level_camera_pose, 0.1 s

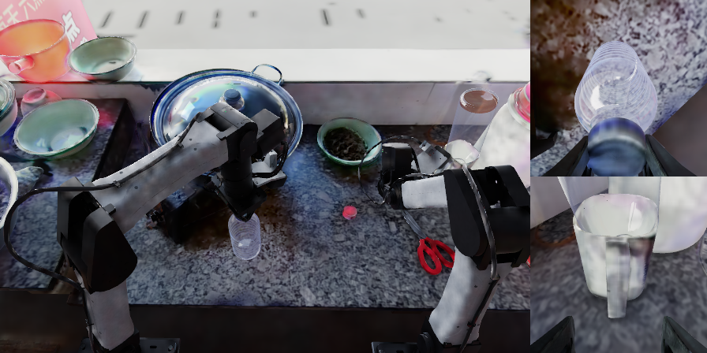R 425 703 540, 79 35 50, 54 -2 -84, 55. L -57 609 373, 1 100 0, 60 -1 -80, 34. Camera 791, -1 80 61, 100 1 0
R606676385579535550554498416055 L486652343501600500560499420034

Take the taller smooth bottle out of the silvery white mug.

R610676388579535550554498416046 L486652343501600500560499420025
